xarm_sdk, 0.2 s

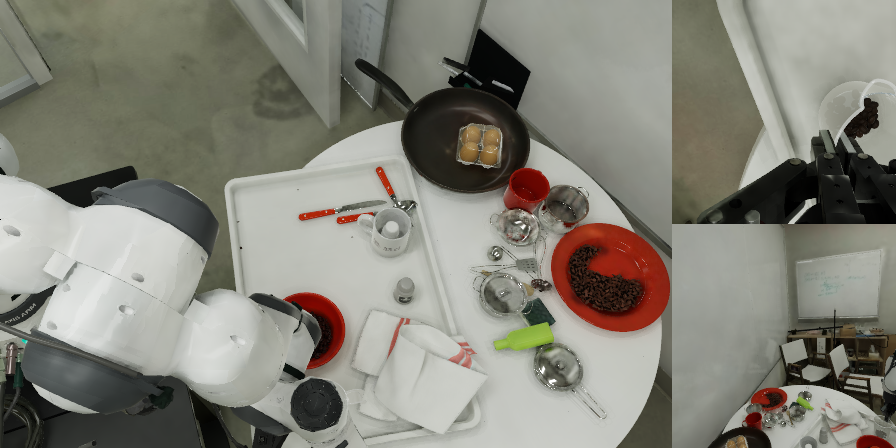R 378 -292 84, 4 8 -100, 46 88 9, 6. Camera 338 -471 1252, 16 43 -89, 94 -34 0
arm.set_servo_cartesian([377.8, -292.2, 84.0, 175.1, 0.0, 152.2])
arm.set_gripper_position(58)

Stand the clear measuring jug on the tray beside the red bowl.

arm.set_servo_cartesian([377.8, -292.2, 84.0, 175.5, -0.2, 152.2])
arm.set_gripper_position(228)
